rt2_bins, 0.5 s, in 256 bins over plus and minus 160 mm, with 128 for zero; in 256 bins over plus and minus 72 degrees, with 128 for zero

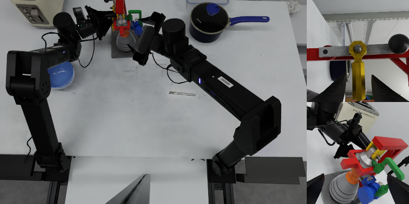R 426 25 193, 59 74 -32, 78 -42 46, 87. L 550 125 133, 54 -84 1, -2 0 100, 30. Camera -10 -33 769, 31 -1 -95, 1 -100 1

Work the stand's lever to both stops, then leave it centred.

0 128 128 128 128 128 128 0 137 162 155 128 131 131 146
